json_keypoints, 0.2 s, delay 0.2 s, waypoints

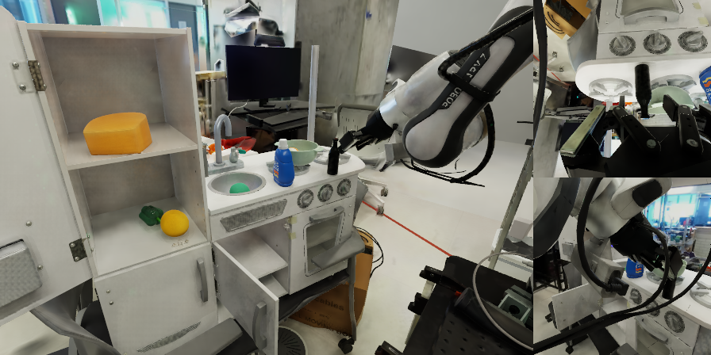R 639 -206 359, 70 -24 -67, 32 95 0, 59. Camera 273 515 606, 63 -67 -40, -73 -69 0
{"arm": {"points": [554.4, -176.8, 439.4, 626.2, -243.3, 359.5, 651.7, -168.2, 359.2]}}

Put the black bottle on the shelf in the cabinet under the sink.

{"arm": {"points": [551.3, -170.0, 437.4, 624.4, -235.2, 357.3, 648.7, -159.1, 357.4]}}
